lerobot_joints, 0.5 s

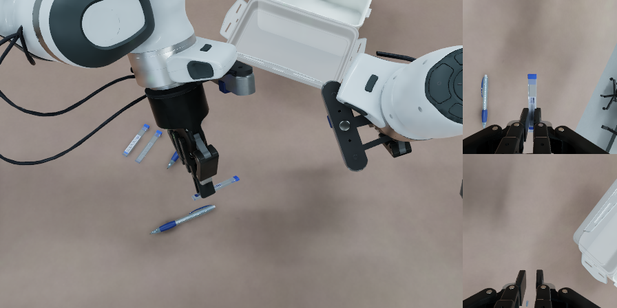R joints 47 -6 -6 -151 -49 155 -25, 382 -243 144, 43 -7 -90, 86 32 39, 16. L joints 0 31 -54 -116 -14 123 15, 252 30 156, -56 -23 -79, -67 -44 60, 10. Camera 0 -3 799, 43 -1 -90, 0 -100 1
{"right_j1.pos": 46.9, "right_j2.pos": -5.9, "right_j3.pos": -5.9, "right_j4.pos": -151.1, "right_j5.pos": -48.5, "right_j6.pos": 154.6, "right_j7.pos": -24.7, "right_grip.pos": 19, "left_j1.pos": 0.2, "left_j2.pos": 31.1, "left_j3.pos": -54.4, "left_j4.pos": -116.0, "left_j5.pos": -13.5, "left_j6.pos": 123.3, "left_j7.pos": 15.1, "left_grip.pos": 11}

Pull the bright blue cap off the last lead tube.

{"right_j1.pos": 47.2, "right_j2.pos": -9.6, "right_j3.pos": 0.7, "right_j4.pos": -154.1, "right_j5.pos": -70.7, "right_j6.pos": 159.8, "right_j7.pos": 2.2, "right_grip.pos": 18, "left_j1.pos": 2.2, "left_j2.pos": 36.8, "left_j3.pos": -55.9, "left_j4.pos": -110.4, "left_j5.pos": -14.1, "left_j6.pos": 115.9, "left_j7.pos": 22.6, "left_grip.pos": 10}
